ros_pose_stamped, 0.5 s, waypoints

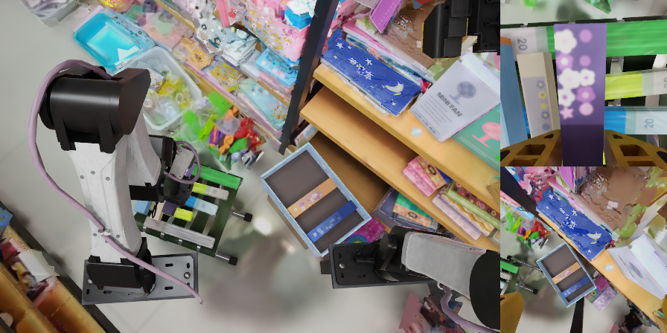R 273 -279 308, 45 -2 -89, -2 -100 1, 94. L 215 194 -166, 22 -9 -97, -41 -91 -1, 26. Camera -2 27 704, 28 -2 -96, -6 -100 0
right_pose: {position: {x: 0.2729, y: -0.2792, z: 0.3078}, orientation: {x: 0.972, y: -0.011, z: 0.233, w: 0.007}}
right_gripper: {position: 0.0940}
left_pose: {position: {x: 0.2154, y: 0.1940, z: -0.1659}, orientation: {x: 0.971, y: -0.209, z: 0.116, w: 0.019}}
left_gripper: {position: 0.0257}

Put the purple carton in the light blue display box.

right_pose: {position: {x: 0.2729, y: -0.2791, z: 0.3080}, orientation: {x: 0.972, y: -0.011, z: 0.234, w: 0.007}}
left_pose: {position: {x: 0.2237, y: 0.1241, z: -0.1321}, orientation: {x: 0.959, y: -0.256, z: 0.115, w: 0.027}}
left_gripper: {position: 0.0212}
